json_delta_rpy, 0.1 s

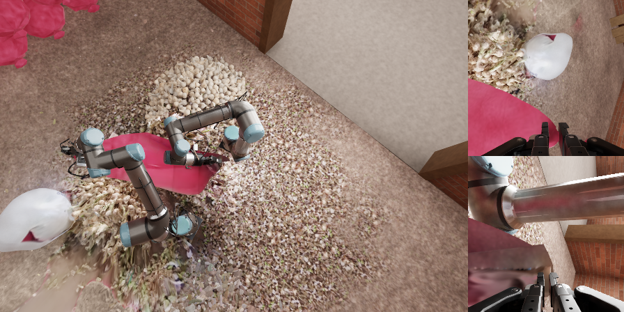R -48 -91 545, -75 -44 -49, -42 -25 87, 9. L 536 247 827, 60 35 -72, 62 36 70, 15. Camera -276 161 1927, 12 -23 -97, -89 -46 0

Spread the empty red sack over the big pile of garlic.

{"right": {"position": {"x": 2.0, "y": 0.3, "z": -0.3}, "grip": 0.00}, "left": {"position": {"x": 0.9, "y": 0.8, "z": 0.7}, "grip": 0.00}}
